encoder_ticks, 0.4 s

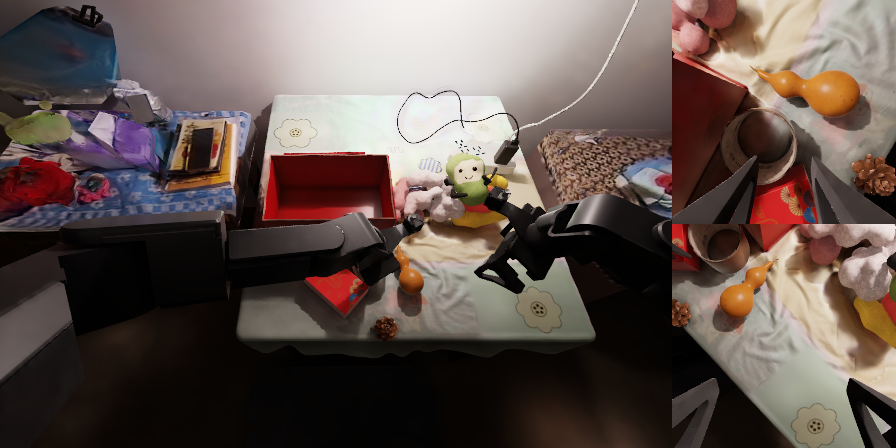R joints -7 51 28 -108 -47 18 67, 434 -259 171, 21 26 -94, 75 -66 -1, 99. L joints 41 -14 -89 88 46 15 -57, 450 -64 90, 16 -31 -94, -89 -45 0, 41. Torso joints 20. Base. Camera 219 26 653, 50 -1 -87, 0 -100 1
1972,2624,2366,824,1515,2248,2815,99,2519,1887,1036,3046,2569,2217,1394,41,20,0,0,2048

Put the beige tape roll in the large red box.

1972,2624,2366,824,1515,2248,2815,100,2513,1889,1033,3029,2567,2211,1408,41,20,0,0,2048
